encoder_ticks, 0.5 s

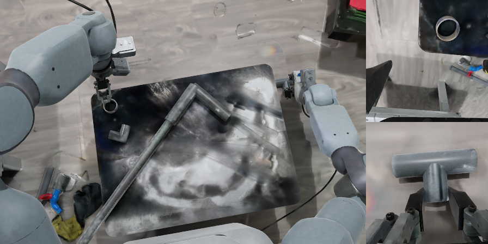R joints -36 48 -15 42 53 -29 -9, 516 -499 16, 40 -1 -91, -2 -100 0, 28. L joints -62 -83 128 -84 -77 33 46, 510 166 396, -2 18 -98, -99 -11 0, 101. Camera 145 -13 1381, 22 -4 -97, -17 -99 0
1634,2594,1883,2526,2653,1714,1941,28,1338,1108,3499,1093,1174,2428,2574,101

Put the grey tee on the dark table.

1617,2567,1897,2579,2670,1693,1960,0,1338,1108,3499,1093,1174,2428,2574,101
